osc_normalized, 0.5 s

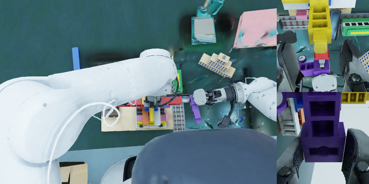R 362 -176 156, -9 99 -8, 2 8 100, 43. L 367 -10 252, 2 -2 -100, 100 -5 2, 42. Camera 170 52 1050, 26 -2 -97, -7 -100 0

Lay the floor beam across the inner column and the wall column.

[0.003, 0.037, 0.003, -0.004, -0.004, 0.003, 1.00, 0.000, 0.000, 0.000, 0.000, 0.000, 0.000, 0.31]
